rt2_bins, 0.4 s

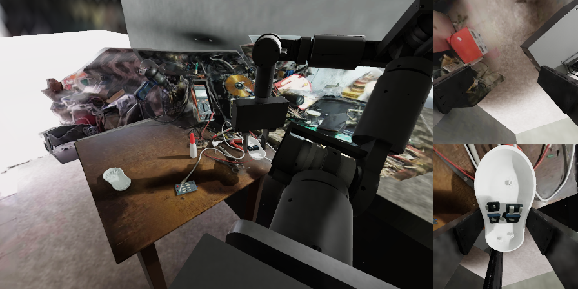R 257 -610 98, 0 0 -100, -74 -67 -1, 53. L 435 417 -24, -6 0 -100, -68 -73 4, 86. Base. Head -62 35. Camera 104 -64 488, 39 -72 -57, -88 -48 2

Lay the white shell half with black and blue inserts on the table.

0 190 165 171 126 129 89 110 128 128 128 128 128 128 0 128 128 128 128 128
